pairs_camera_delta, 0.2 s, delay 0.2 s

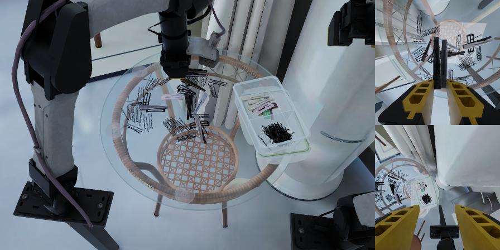R 312 -156 564, 7 11 99, 99 7 -8, 60. L -22 -137 773, 5 50 86, -5 87 -50, 19. Camera 695, 0 -55 -84

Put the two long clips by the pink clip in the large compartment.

R: position x=+0 y=+0 z=+0 rotation rx=+0.0 ry=-0.1 rz=+0.0 grip=-1 | L: position x=+53 y=+10 z=+2 rotation rx=-0.8 ry=-1.5 rz=-4.3 grip=-3
